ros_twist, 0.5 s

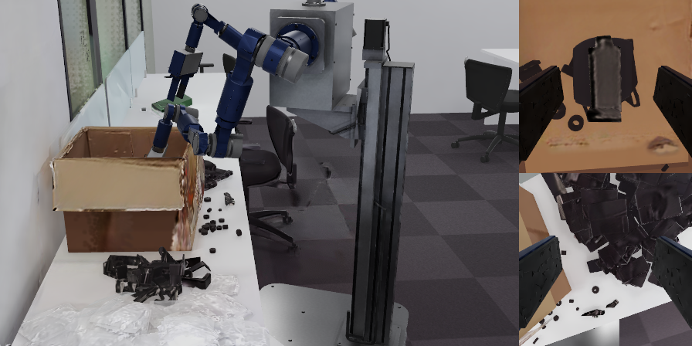R 616 -238 368, 32 8 -94, -1 -100 -9, 65. L 568 125 118, 33 2 -94, 27 -96 7, 65. Base. Camera -346 1748 867, 29 -89 -34, -95 -31 0

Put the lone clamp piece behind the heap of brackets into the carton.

right_twist: {linear: {x: 0.000, y: 0.000, z: 0.000}, angular: {x: 0.00, y: 0.00, z: 0.00}}
right_gripper: {position: 0.066}
left_twist: {linear: {x: 0.008, y: -0.009, z: 0.046}, angular: {x: -0.03, y: 0.00, z: 0.02}}
left_gripper: {position: 0.066}
cmd_vel: {linear: {x: 0.000, y: 0.000}, angular: {z: 0.000}}
